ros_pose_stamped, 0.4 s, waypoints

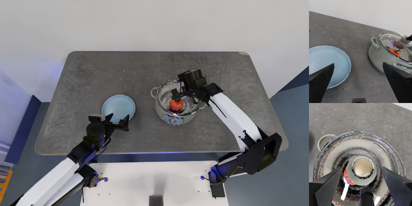R 381 -145 205, 57 19 -80, 38 -92 6, 74. L 256 161 184, 84 -39 -37, -26 -90 36, 88. Camera -82 18 876, 51 -3 -86, -2 -100 2
right_pose: {position: {x: 0.3811, y: -0.1451, z: 0.2051}, orientation: {x: -0.928, y: -0.193, z: -0.317, w: 0.035}}
right_gripper: {position: 0.0741}
left_pose: {position: {x: 0.2555, y: 0.1606, z: 0.1843}, orientation: {x: 0.829, y: -0.019, z: 0.512, w: 0.226}}
left_gripper: {position: 0.0882}

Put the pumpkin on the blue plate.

right_pose: {position: {x: 0.3890, y: -0.1453, z: 0.1845}, orientation: {x: -0.929, y: -0.186, z: -0.318, w: 0.032}}
right_gripper: {position: 0.0752}
left_pose: {position: {x: 0.2555, y: 0.1606, z: 0.1842}, orientation: {x: 0.828, y: -0.019, z: 0.512, w: 0.226}}
